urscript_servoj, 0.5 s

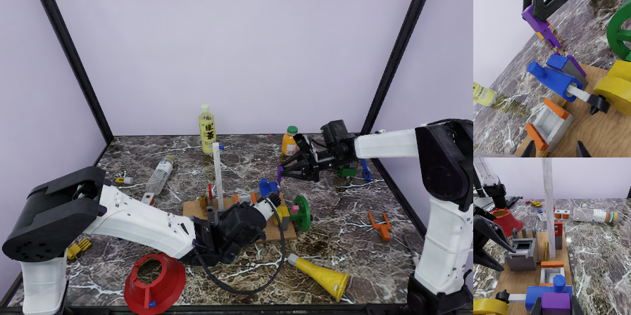R joints 17 111 71 -18 -74 -54, 351 -139 153, -10 97 -22, 99 9 -6, 22. L joints -75 115 65 16 -48 12, 247 -42 103, 86 -35 -38, -51 -64 -57, 34. Camera -171 -6 653, 76 1 -65, 0 -100 -1
servoj([0.2917, 1.9353, 1.2430, -0.3214, -1.2882, -0.9480]) # right
rq_move(197) # right
servoj([-1.3145, 2.0063, 1.1367, 0.2774, -0.8407, 0.2114]) # left
rq_move(165) # left

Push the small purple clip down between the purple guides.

servoj([0.2961, 1.9646, 1.2379, -0.2387, -1.3295, -0.9473]) # right
rq_move(230) # right
